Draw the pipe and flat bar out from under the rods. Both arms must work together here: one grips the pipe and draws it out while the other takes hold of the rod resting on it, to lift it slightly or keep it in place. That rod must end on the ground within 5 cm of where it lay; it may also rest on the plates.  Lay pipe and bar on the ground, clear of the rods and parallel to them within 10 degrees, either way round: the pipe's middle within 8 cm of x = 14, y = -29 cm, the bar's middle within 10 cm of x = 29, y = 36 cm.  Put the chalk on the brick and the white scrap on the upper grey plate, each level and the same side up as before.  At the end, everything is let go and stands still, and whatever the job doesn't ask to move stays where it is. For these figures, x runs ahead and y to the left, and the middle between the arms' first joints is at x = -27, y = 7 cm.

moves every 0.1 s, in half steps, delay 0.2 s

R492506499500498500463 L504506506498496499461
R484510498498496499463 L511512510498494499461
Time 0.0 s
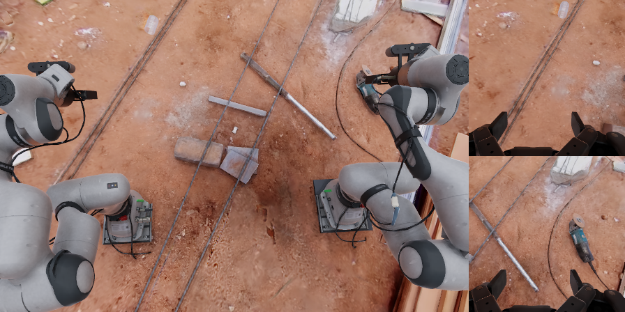C573 R632721386499588548600499505089e626672235 L367723369499589546600499503089e394671222

R462524499497490497466 L525526526497488497464
R449530499497488497477 L531536537496482494474
R439538499495486496487 L537544543493478495484
R441538498495486496500 L539542544493478495493
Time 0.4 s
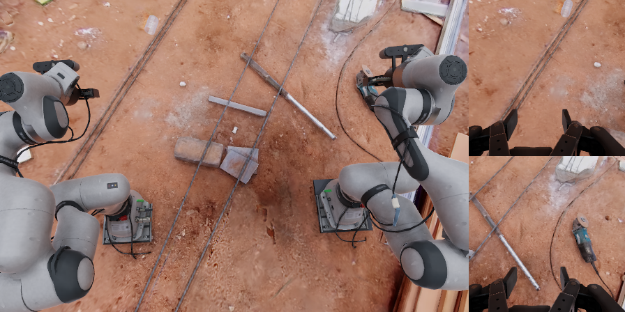C573 R625725386497589546599497512054e628672235 L371727373498590544599497512057e395667227

R439538499494486498500 L540538542493478495500
R439540499494486498500 L537540543494478494500
R439540499495486496500 L537542545493478495500
R437538498495486496500 L537542545493478495500
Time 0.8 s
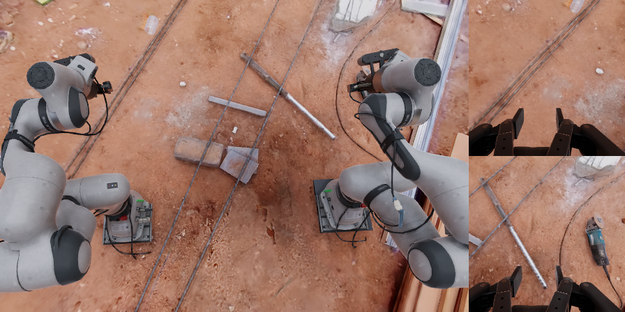C573 R613733385495591542597495522052e632669238 L379736382495592539596494528050e396657239

R439538497495486496500 L537540543493478495500
R439538497495484496500 L537540543493478495500
R439538499495486496500 L537542543493478495500
R439540499494486498500 L537542543493476495500
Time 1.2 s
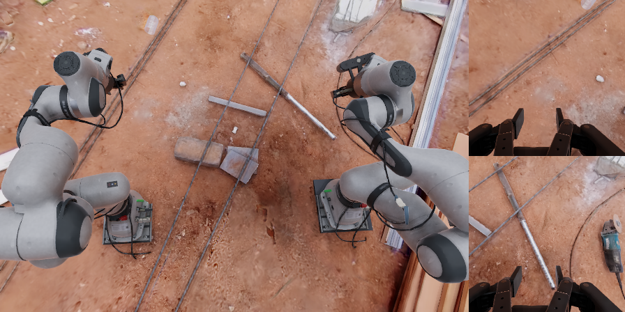C573 R601741384494592538594493534052e634664245 L387745390492594533590492543050e398650255

R439538499494486498500 L537540543493476495500
R439538499495486496500 L537540545495478496500
R437536498495484496500 L537542545495478496500
R439538499495486496500 L537544545493478495500
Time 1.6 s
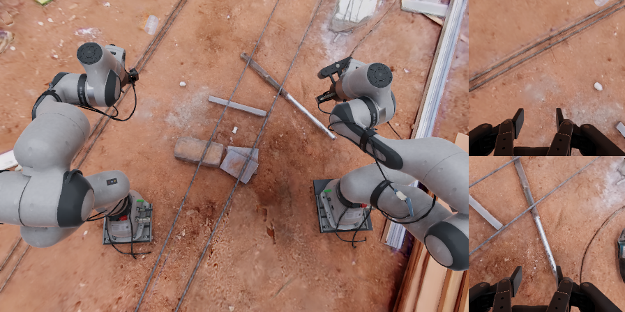C573 R588749384492594534589492544052e635657254 L395754398491596527581491558050e398645271

R439538499494486498500 L539542544493478495500
R439538499495486496500 L539540546493478495500
R437538498494486498500 L536542543493478495500
R439538499495486496500 L537542543493478495500
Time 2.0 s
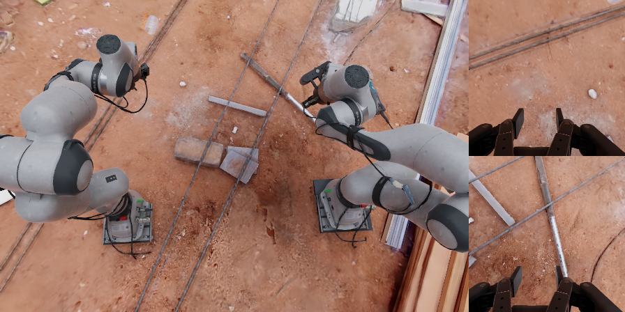C573 R576757383492595529584491554052e632651266 L403763407491597521570491571050e395644289

R439538499495484496500 L537542543493478495500
R439538499495484496500 L537542543493478495500
R439538499494486498500 L537542543493478495500
R439538499495486496500 L537542543493478495500
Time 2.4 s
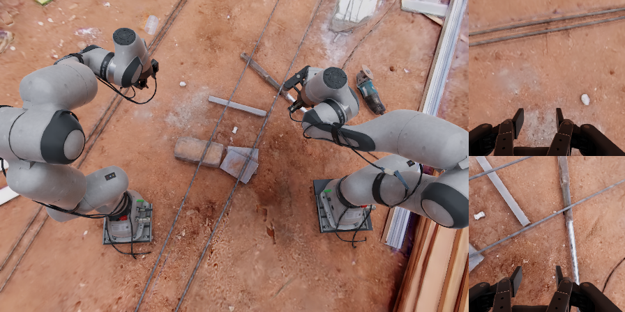C573 R563765382491597524577491563052e626646279 L411772415493599515557492582050e387647307

R439538499495486496500 L539542544493478495500
R441538500495486496500 L537542543493478495500
R441538500495486496500 L537542543493478495500
R439538497493484495500 L539542544493478495500
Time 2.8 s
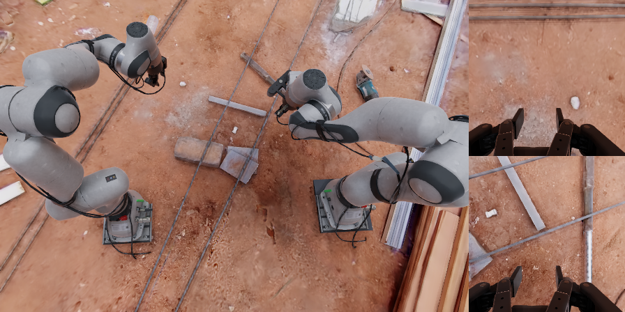C573 R551773381491598520570492571052e618644292 L419780423495600509542494590050e381654323

R439538499493484495500 L539542544493478495500
R439538499495486496500 L537542545492480497500
R439538499495486496500 L536544543492482497500
R439538497495486496500 L536544543494482498500
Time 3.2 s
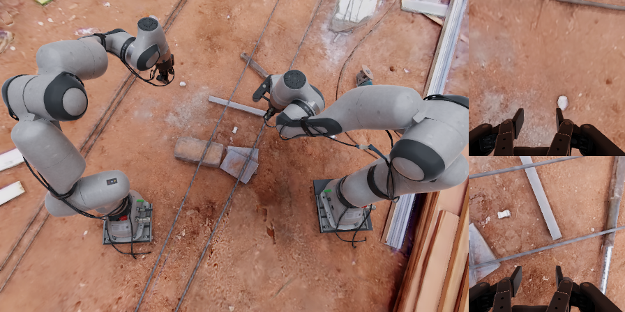C573 R539781381493599515561493579052e610646305 L427789432498600503527498596050e381664337

R439538499495486496500 L530550534497488497500
R441538500495486496500 L524552528498494499500
R439538499493486495500 L514540520
R441538500494486494500 L509524516
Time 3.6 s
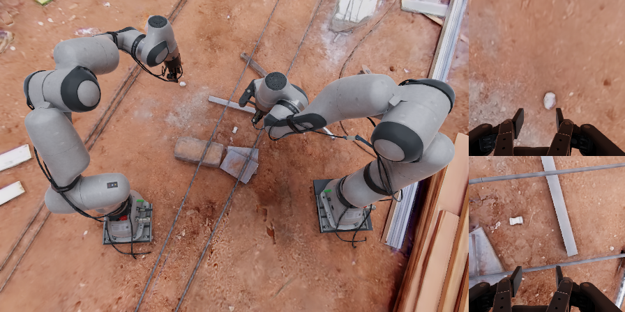C573 R526789380494599510551494586052e601649317 L433799438500600499519501598050e383673346

R439538499496484494500 L504508508
R439538497495484496500
R445540499495488496500
R454536503497492497500
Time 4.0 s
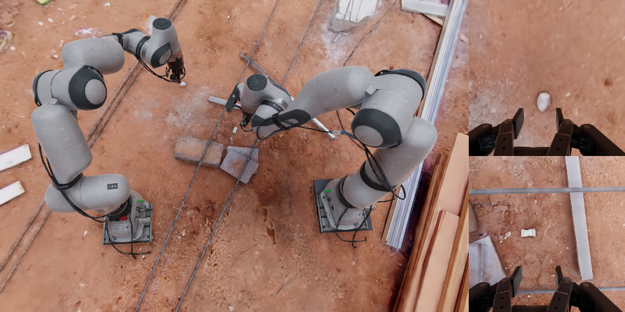C573 R514797379496600506541496591052e593655326 L434802440500600499518501598050e384677349

R468528501499494497500
R479524499
R485522501
R484524503
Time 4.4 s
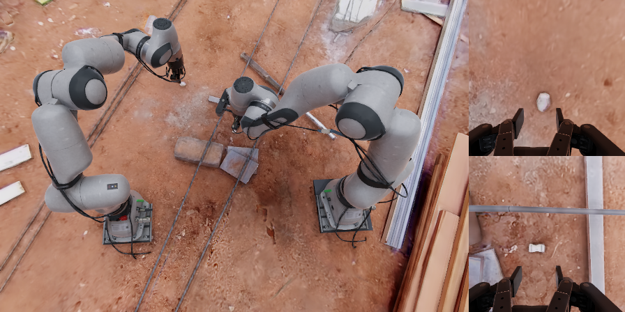C573 R507803379497600504537497593052e587661332 L434803440500600499518501598050e384677349

R484520503
R489514502
R493512502
R493512502
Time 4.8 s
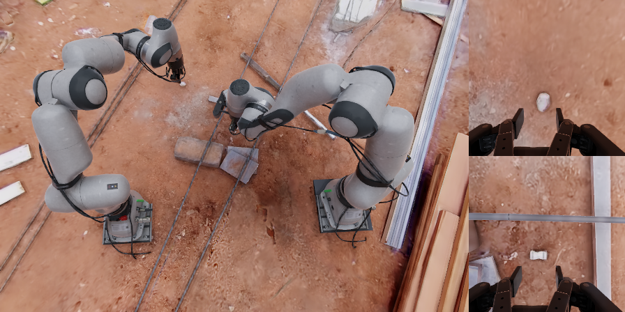C573 R504807379497600504537497593052e584664334 L434803440500600500518501598050e384677349

R491514501
R491514501
R494510500
R497504501
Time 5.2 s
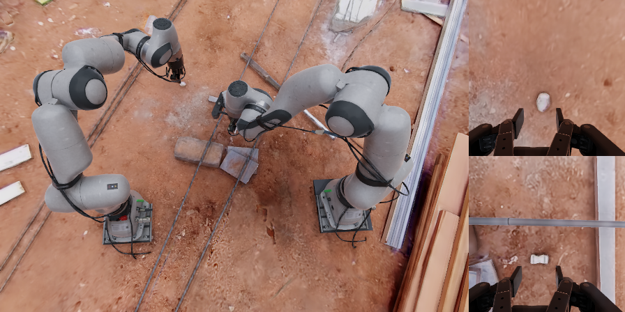C573 R503809378497600504537497593052e583665335 L434803440500600500518501598050e384677349

hold
hold
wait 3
R499502502498504499483
R499502502498510499483
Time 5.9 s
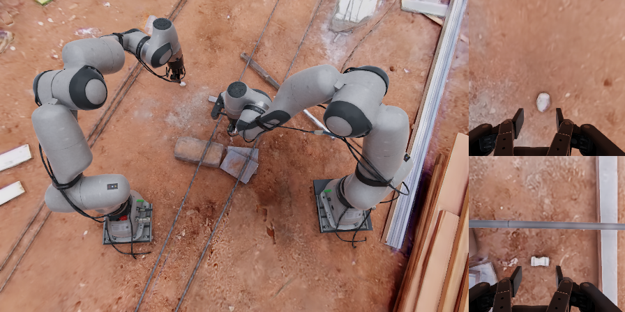C573 R502810379497600504537497593052e582666336 L434803440500600500518501598050e384677349

R500500500497520501486
R501498498499530502500
R501498498499534502500
R501500496499536502500
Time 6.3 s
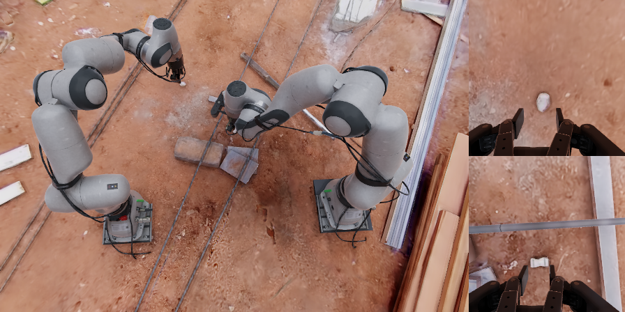C573 R502810379497600503549498587034e581666335 L434803440500600500518501598050e384677349

R501500498499538502500
R503500499499536502500
R501498498497536501500
R501498498497538501500
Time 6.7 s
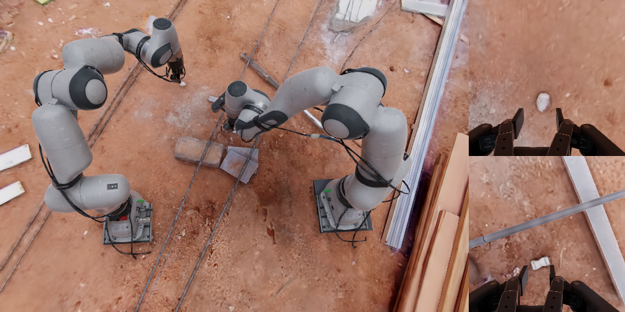C573 R502810379497600504571499571034e580666334 L434803440500600500518501598050e384677349

R503498499499538502500
R501498496499536502500
R501498496499536502500
R503498499497536501500
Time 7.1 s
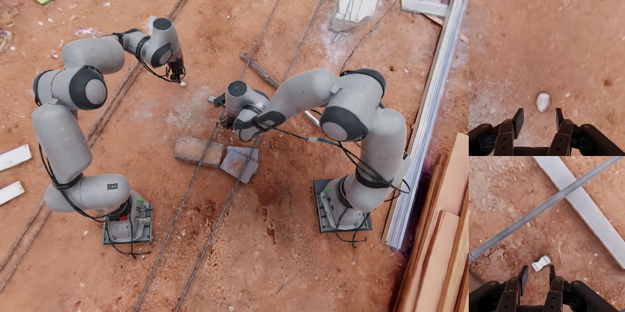C573 R502810379497600503587501549034e579666332 L434803440500600500518501598050e384677349

R501498498497536501500
R501498498497538501500
R501498498499538502500
R501498498499536502500
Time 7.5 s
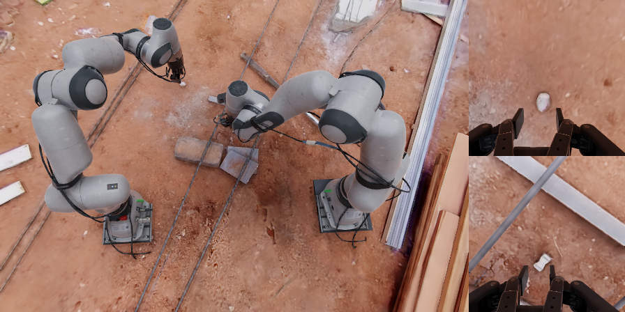C573 R502810379497600503597503523034e578666331 L434803440500600500518501598050e384677349

R501500498499536502500
R503500499497538501500
R501500498499538502500
R501500498499536502500
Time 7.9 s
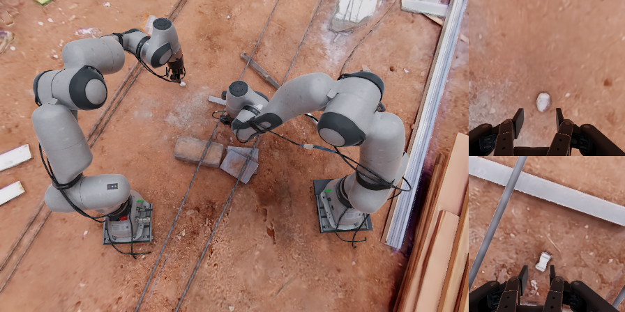C573 R502810379496600503600504496034e577666329 L434803440500600500518501598050e384677349

R501500496499534502500
R501498496497532501500
R503498499497524501500
R501498498500514500500
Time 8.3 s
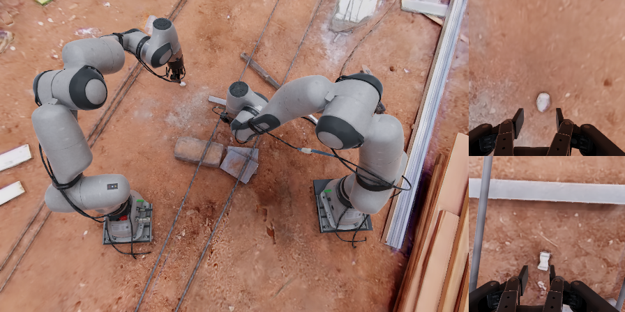C573 R502810379496600503595505471034e576666328 L434803440500600500518501598050e384677349

R503498499500506500500
hold
hold
hold
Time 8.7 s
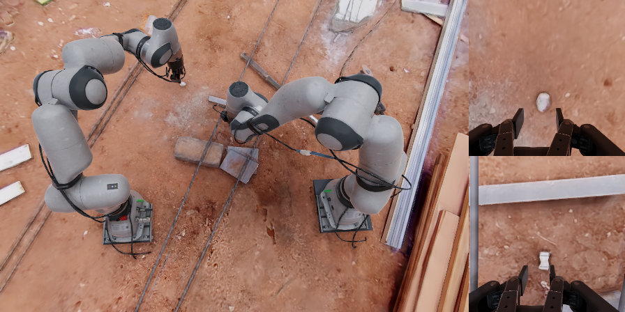C573 R502810379496600503594505465034e576665327 L434803440500600500518501598050e384677349

hold
R501504498 L500506500
R501508498 L500512500
R498510499 L500512500
R498510499 L499510502
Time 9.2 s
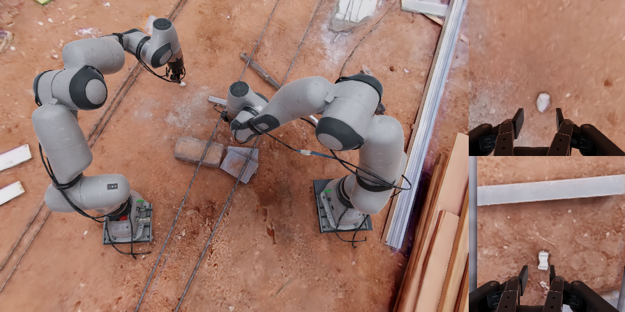C573 R502811378496600503593505465034e576665327 L434804440500600499518501598050e384677349

R498510499 L499510502
R498508499 L499512502
R498510499 L501514503
R498510499 L499512502
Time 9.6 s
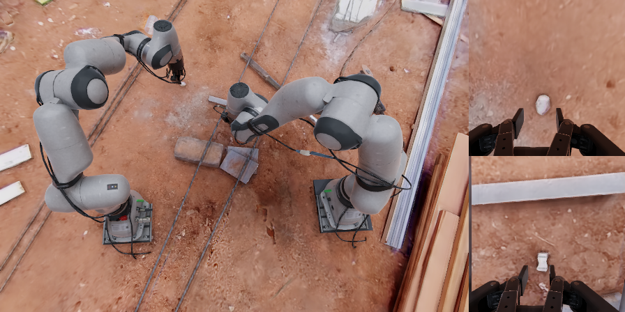C573 R503812378496600503593505465034e575666328 L434806440500600499518501598050e385679350

R497510501 L499510502
R497510501 L500512500
R497510501 L499512502
R498510499 L499510502
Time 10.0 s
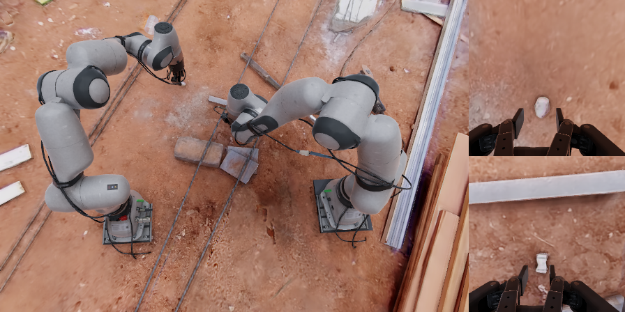C573 R503814378496600503593505465034e574667328 L434809441500600499518501598050e385680351

R497510501 L499510502
R497510501 L500512500
R497508501 L500512500
R497510501 L502512501
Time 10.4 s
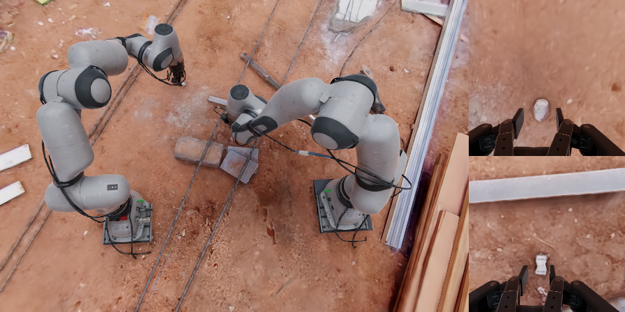C573 R503816378496600503593505465034e574668329 L434811441500600499518501598050e385681352

R497510501 L500512500
R497510501 L500510500
R497510501 L500512500
R497510501 L499512502
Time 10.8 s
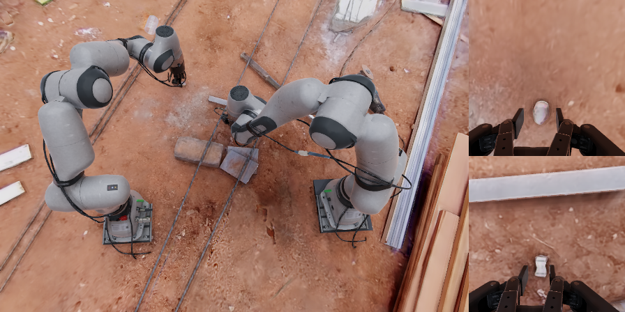C573 R503817378496600503593505465034e573669329 L434814441500600499518501598050e385683353

R498510499 L500512500
R498510499 L502512501
R497508501 L500512500
R497506501 L499508502
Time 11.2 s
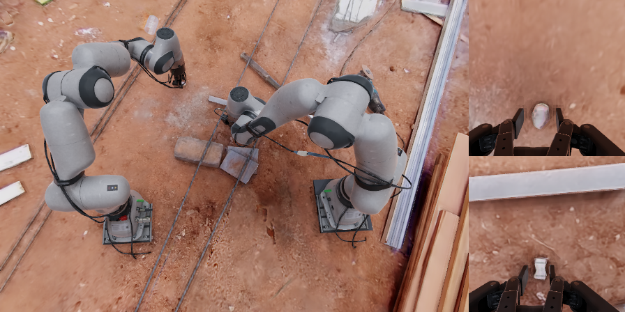C573 R503819378496600503593505465034e572670330 L434816441500600499518501598050e386684354

R497508501 L499504502
R497508501
R497510501
R496510501
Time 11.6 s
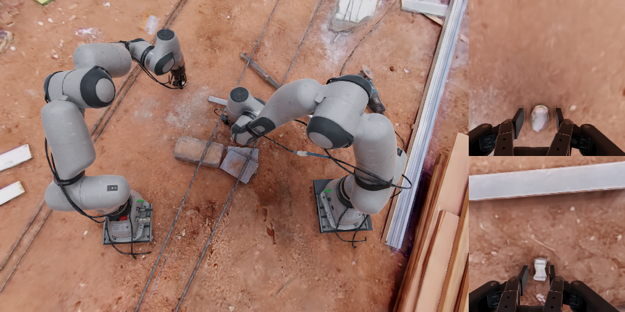C573 R503820378496600503593505465034e572670330 L434817441500600500518500598050e386685354

R498508499
R498508499
R498508499
R497510501
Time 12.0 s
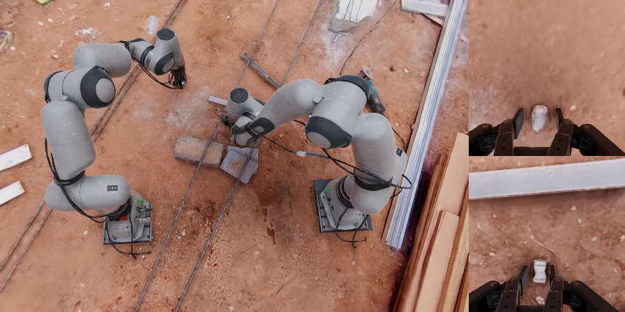C573 R503821378496600503593505465034e571671330 L434817441500600500518500598050e386685354

R497510501
R497512501
R500500500
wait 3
R500500500500500500465 L500500500500500500460
R500500500500500500465 L500500500500500500460
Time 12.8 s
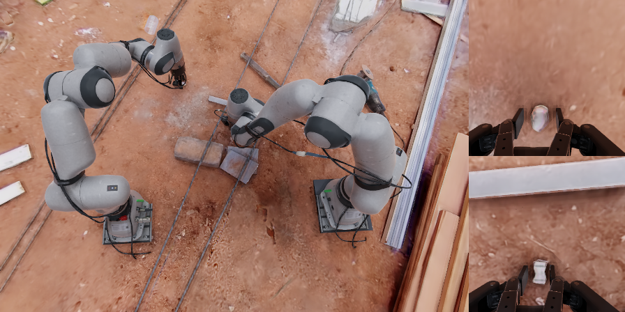C573 R502822378496600503593505465035e571672330 L434817441500600500518501598050e386685354

R500500500500500500468 L500500500500500500460
R500502500500500500479 L500500500500500500463
R500502500500500500480 L500500500500500500473
R500502500500500500480 L500500500500500500474
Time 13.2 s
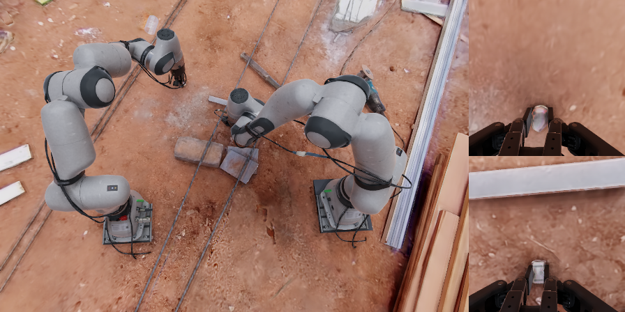C573 R503822378496600503593505465020e571671330 L434817441500600500518501598026e386685354

R500502500500500500480 L500500500500500500474
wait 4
R501492498 L500488500
R503482499 L501478498
R505460491 L502464482
R506440483 L507458464
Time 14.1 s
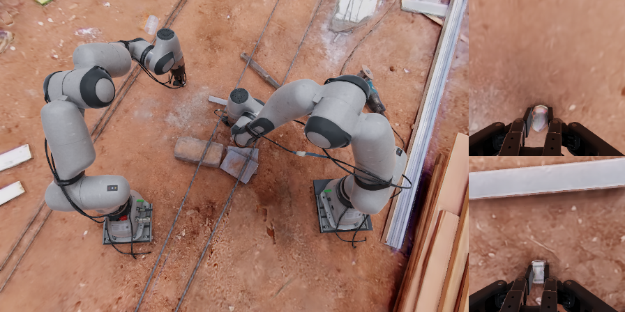C573 R503821378496600503593505465020e572670329 L434815441500600500518500598026e386683353

R506438472500496500490 L508466443
R506450466501492498490 L511478436
R504472465501480498490 L511488429
R502482467501472498490 L512486432
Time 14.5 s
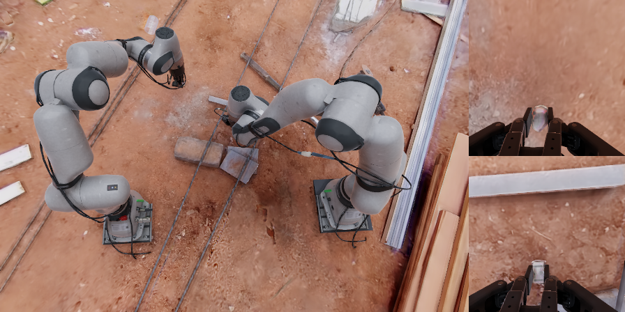C573 R503810373496600503594505468020e576664326 L435808431499600499519501598026e386674347

R499492468501466498490 L510480431
R500494470501464498490 L512480432
R498494470499464497490 L512482432
R498494471498464499490 L512484432
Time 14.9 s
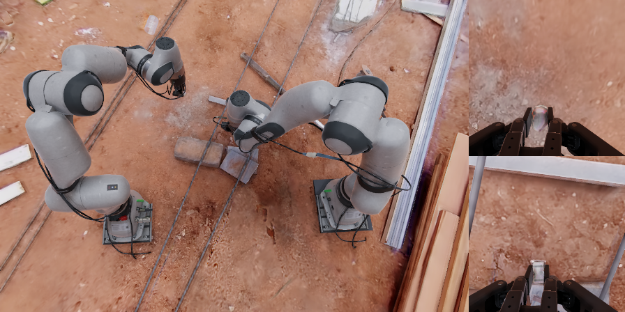C573 R503809366496600503600504492020e578662323 L438805417499600499519501598026e387666339

R498494471501462498490 L510484431
R498494470501462498490 L512482432
R498494470501464498490 L511482434
R498494471501464498490 L512482432
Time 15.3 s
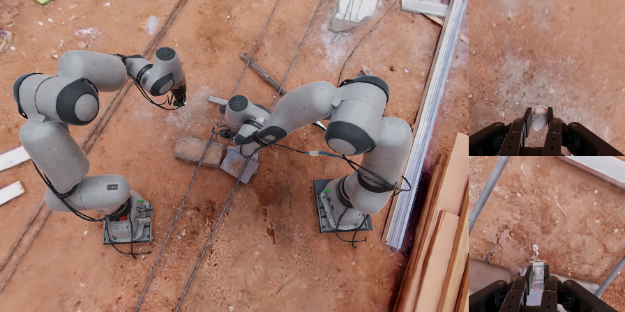C573 R502809360497600501598503520020e579661323 L440801403499600499519501598026e389659330

R499494472501464498490 L512482432
R498496470501462498490 L512482432
R500494470501462498490 L512480432
R499494472501464498490 L512482432
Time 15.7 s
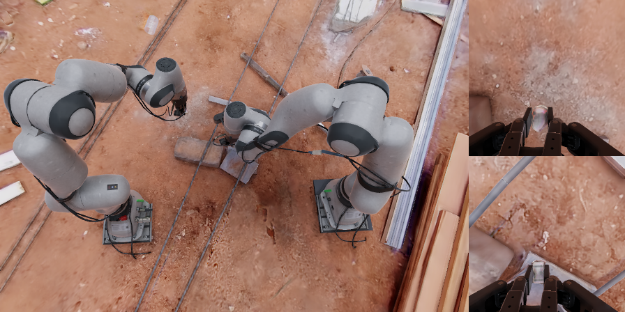C573 R501809353498600500589502546020e579661322 L442798389499600499518501598026e391652319

R499494472501464498490 L509482433
R498494471501464498490 L509482433
R499496472501462498490 L512482432
R500494470501462498490 L514482433
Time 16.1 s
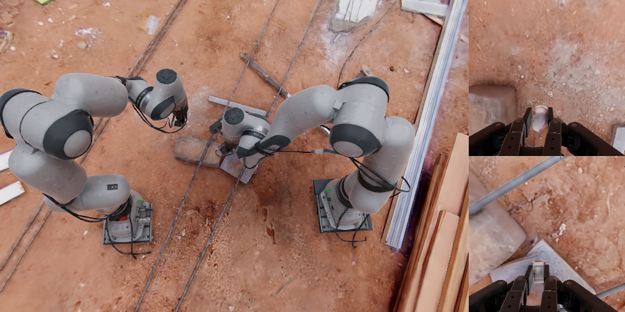C573 R500809347498600500573501568020e580660322 L444794375499600499518501598026e394648306

R499494472501464498490 L515490431
R499494472501466498490 L513496435
R499496485501480498490 L508500460
R500502487501486498490 L507504469
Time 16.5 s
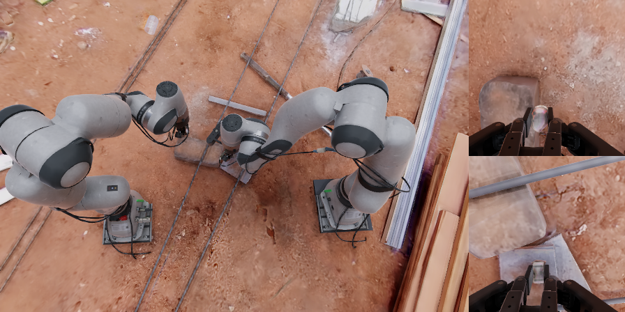C573 R499809341499600500551501586020e580660321 L447792361499600499518501598026e397645294

R501508485501486498490 L507508469
R499510480500486500490 L511510459
R498506489502492501490 L507502475
R499508496 L505506485
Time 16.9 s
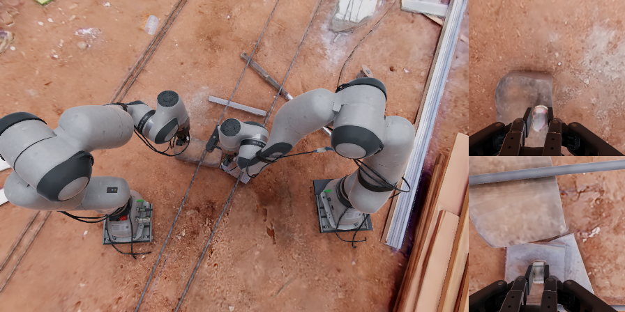C573 R499810337500600499542501591020e579660321 L448794354500600499519501598026e399645289

R500512494 L506512489
R499516496 L507514488
R499512497500498500490 L506512489
R499510497 L505510491
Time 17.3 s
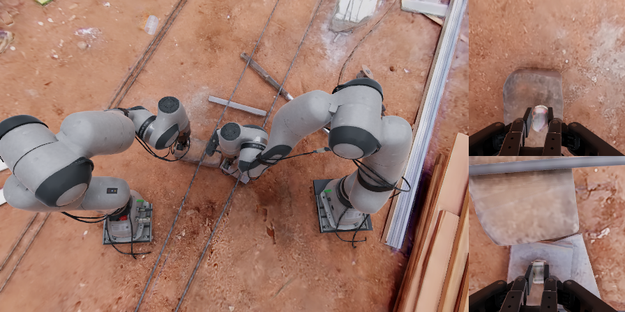C573 R499813335500600499541501591020e578662321 L448795351500600500518501598026e399645288

R498506499 L505508493
R497506501 L504510495
R499508504 L503512497
R499506504 L505510498
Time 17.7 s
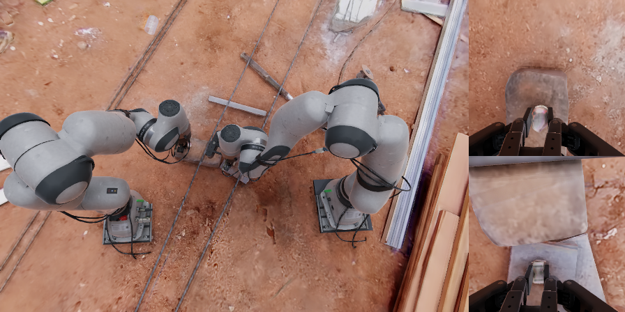C573 R499815334500600499540501591020e576663322 L448797350499600500518500598026e399645289

L504504501
R499496504 L504500501
R501496503 L504500501
hold
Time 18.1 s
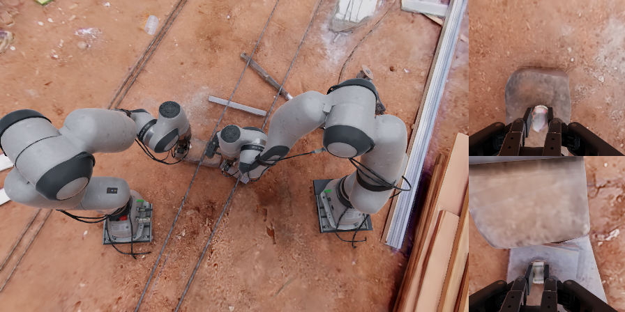C573 R499816334500600499540501591020e575663322 L449798349500600500518500598026e399645291

hold
hold
hold
hold
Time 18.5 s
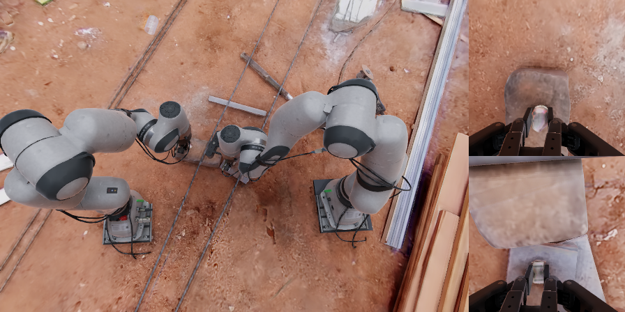C573 R499816334500600499540501591020e576663322 L449798349500600500518500598026e399645291

hold
hold
hold
R500500500500500500534 L500498500500500500518
R500500500500500500534 L500498500500500500518
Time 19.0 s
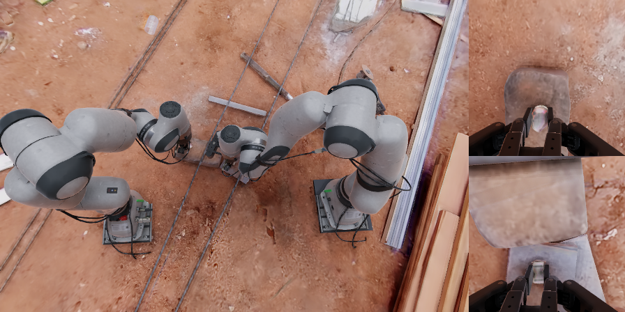C573 R499816334500600499540501591020e576663322 L449798349500600500518500598026e399645291

R500498500500500500534 L500498500500500500518
R500498500500500500524 L499498497500500500510
R500486500500500500514 L499492497
R501474503 L498488499
